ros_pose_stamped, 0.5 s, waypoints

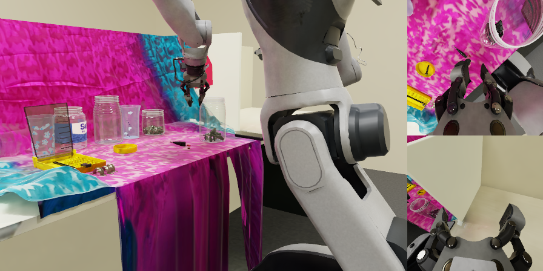R 351 -452 340, 89 37 -28, 37 -93 -3, 121. L 320 40 158, 24 -30 -92, -75 -66 2, 21. Camera -429 1017 274, 58 -79 -19, -81 -59 0
right_pose: {position: {x: 0.3512, y: -0.4525, z: 0.3397}, orientation: {x: -0.786, y: -0.142, z: -0.588, w: 0.126}}
right_gripper: {position: 0.1206}
left_pose: {position: {x: 0.3201, y: 0.0401, z: 0.1577}, orientation: {x: 0.894, y: -0.402, z: 0.176, w: 0.090}}
left_gripper: {position: 0.0207}

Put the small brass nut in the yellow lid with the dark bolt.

left_pose: {position: {x: 0.3181, y: 0.0829, z: 0.0440}, orientation: {x: 0.953, y: -0.302, z: 0.000, w: 0.001}}
left_gripper: {position: 0.0214}
